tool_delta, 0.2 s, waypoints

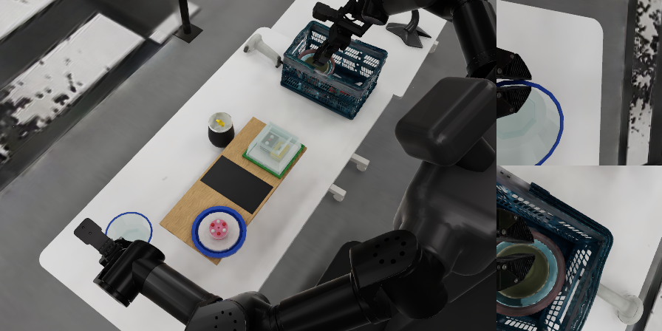R 237 1201 1129, -43 90 4, 12 2 99, 13. L -371 1206 444, -39 81 43, 62 -12 78, 8. Camera 1332, 0 86 51, 100 0 0

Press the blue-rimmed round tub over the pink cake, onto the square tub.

R498500500500499500499 L500500500500500500492
